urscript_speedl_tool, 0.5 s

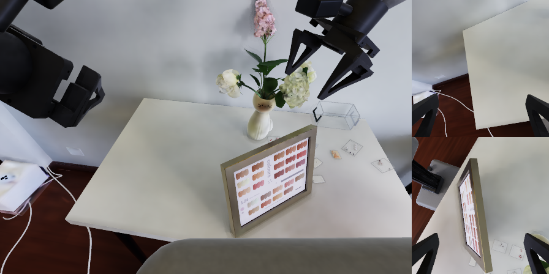R 183 195 335, -46 87 -17, -34 1 94, 89. L -190 144 250, 0 64 77, 87 38 -32, 89. Base. Camera 574, 0 72 70, 100 0 0

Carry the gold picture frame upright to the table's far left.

speedl(in_tool([0.000, 0.000, 0.000, 0.00, 0.00, 0.00]), a=5) # right
rq_move(3) # right
speedl(in_tool([0.000, 0.000, 0.000, 0.00, 0.00, 0.00]), a=5) # left
rq_move(2) # left
set_base([0.048, -0.008, 0.021])
